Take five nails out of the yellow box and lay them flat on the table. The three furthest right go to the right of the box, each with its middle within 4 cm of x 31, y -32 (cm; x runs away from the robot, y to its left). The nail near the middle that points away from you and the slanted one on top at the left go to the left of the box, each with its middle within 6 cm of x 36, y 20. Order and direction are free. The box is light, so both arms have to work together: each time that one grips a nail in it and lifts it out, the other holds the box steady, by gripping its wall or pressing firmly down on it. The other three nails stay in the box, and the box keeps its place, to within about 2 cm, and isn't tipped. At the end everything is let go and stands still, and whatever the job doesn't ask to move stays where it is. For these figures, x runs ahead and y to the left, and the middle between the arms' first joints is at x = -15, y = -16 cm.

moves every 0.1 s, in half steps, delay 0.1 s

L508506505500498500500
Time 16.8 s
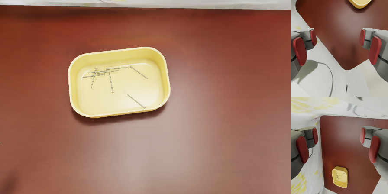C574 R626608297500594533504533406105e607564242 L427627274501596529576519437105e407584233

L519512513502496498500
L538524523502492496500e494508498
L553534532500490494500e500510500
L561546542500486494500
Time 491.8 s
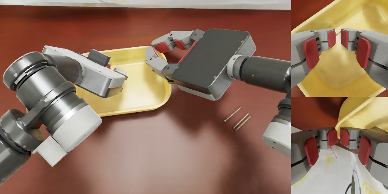C574 R510678332446571545437501423009e606606240 L484688321518592535588500453020e434605235

L504500498500516500500
L502500498500516500500
L500500498500510500500
L502500498500510500500
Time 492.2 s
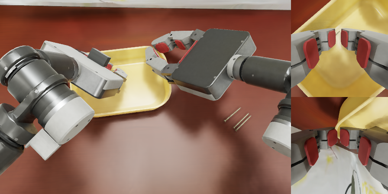C574 R510678332446571545437501423009e606606240 L485688321521592533583501444020e433603235

L504502498500514500500
L504500500500516500500
L502500498500510500500
hold
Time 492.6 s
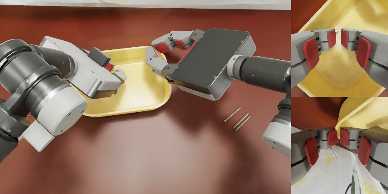C574 R510678332446571545437501423009e606606240 L485688320525592531577501436020e433601236

hold
hold
hold
L500496500500500500520
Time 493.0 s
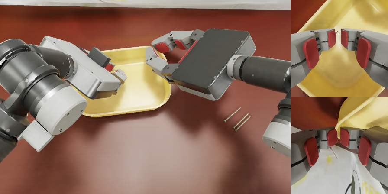C574 R510678332446571545437501423009e606606240 L485688320525592530576501435020e433601236

L498490500500500500520
L498488502500500500508
L500488502
L498488496502486498500
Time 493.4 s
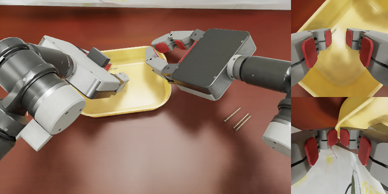C574 R510678332446571545437501423009e606606240 L485688320525592530576500435040e432602236

L493488490504474498500
L491492487504472498500
L493490486504472498500
L495490486504472498500
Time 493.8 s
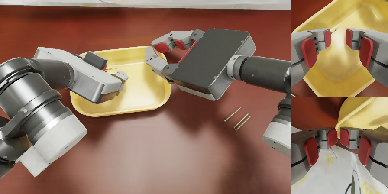C574 R510678332446571545437501423009e606606240 L483684318520591536588500452040e430608233

L495492486506472498500
L495494488504474500500
L495498490502478500500
L498498494502484500500
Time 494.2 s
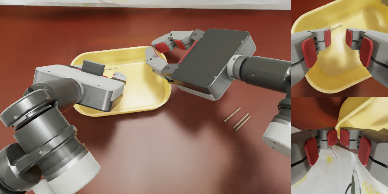C574 R510678332446571545437501423009e606606240 L481683316512590542596500471040e431613230

L496498494500486500500e525518490
L496496494502484500500e527518488
L500498494502486498500
L500498494500490500500
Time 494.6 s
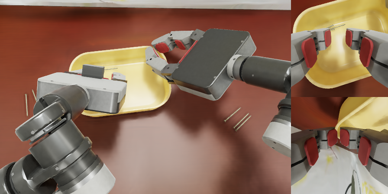C574 R510678332446571545437501423009e606606240 L480682315508589545598501482040e435616229

L498498496500488500500
L500496498502490500500
L498498496502492500500e521512490
L498498496502490500500e523512488
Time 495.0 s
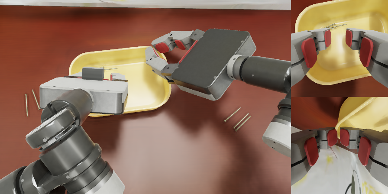C574 R510678332446571545437501423009e606606240 L480682314504589545600501491040e438617228

L500500496500490498500
L500498496500492500500
L498498496500492500500
L498498498500492500500
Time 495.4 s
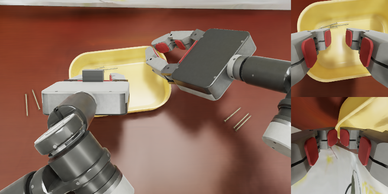C574 R510678332446571545437501423009e606606240 L479681313501589546600500498040e441619227

L498498498502492500500
L500498498502492500500
L500498496500492500500
L498498496500492500500
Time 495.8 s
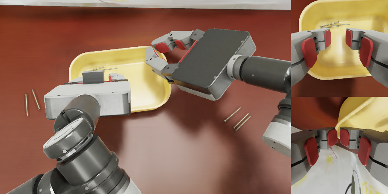C574 R510678332446571545437501423009e606606240 L479681312498588547600500504040e443619226

L498498498502494500500e514506493
Le512506493
hold
hold
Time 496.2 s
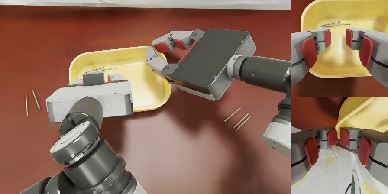C574 R510678332446571545437501423009e606606240 L478681311496588547600501508040e445620225

hold
R500500500500500500532 L500486500
R500500500500500500532 L500474498
R500500500500500500509 L500452500
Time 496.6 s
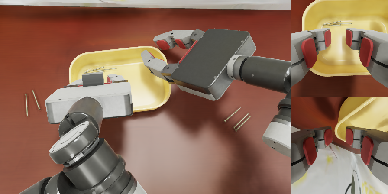C574 R510678332446571545437501423036e606606240 L478680311495588547600501508040e446619226

L498436500
L488428495
L475426490
L467432488e480468522
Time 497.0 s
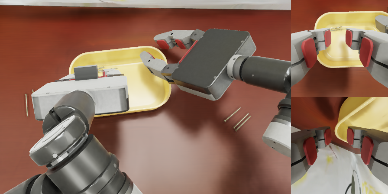C574 R510678332446571545437501423040e606606240 L476666309495588547600501508040e447614229

L463436487e474468522
L469454492
L482472497
L492488499
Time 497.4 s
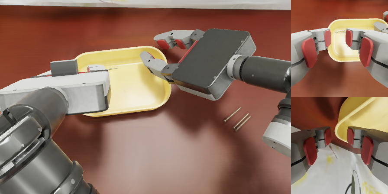C574 R510678332446571545437501423040e606606240 L470656307496588547600501508040e443609232

hold
hold
hold
R506490496
R511478491
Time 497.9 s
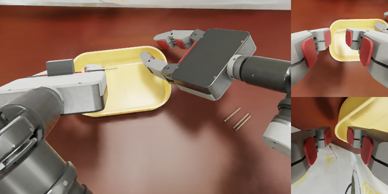C574 R510678332446571545437501423040e606606240 L469654307496588547600501508040e443608232

R519464485
R527454480
R532450478
R536446473
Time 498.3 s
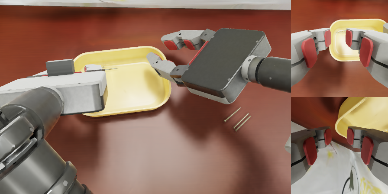C574 R514671328446572544437500422040e611610240 L469654307496588547600501508040e443608232

R527460480
R517474487
R508488493
hold
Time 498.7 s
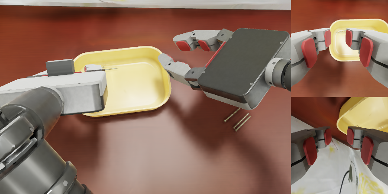C574 R521662324446571545437501422040e617612241 L469654307496588547600501508040e443608232

hold
hold
hold
hold
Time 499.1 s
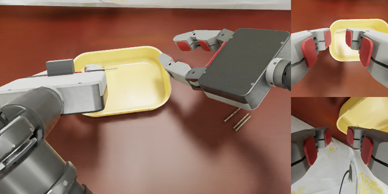C574 R521662324446571545437501422040e618612241 L469654307496588547600501508040e443608232

hold
hold
hold
hold
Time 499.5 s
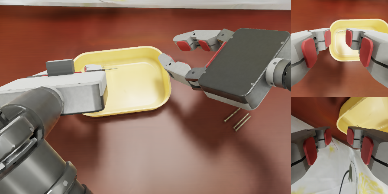C574 R521662324446571545437501422040e618612241 L469654307496588547600501508040e443608232

hold
hold
hold
hold
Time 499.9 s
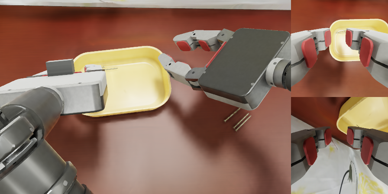C574 R521662324446571545437501422040e618612241 L469654307496588547600501508040e443608232

done
